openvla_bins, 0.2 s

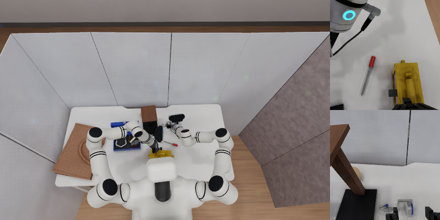R 44 98 1404, -21 -14 97, 97 -14 19, 52. L -46 255 1302, 32 47 83, -2 87 -49, 0. Camera 1395, 2 -49 -87

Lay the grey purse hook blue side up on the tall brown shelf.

124 125 147 128 128 128 216 128 128 128 128 128 128 0
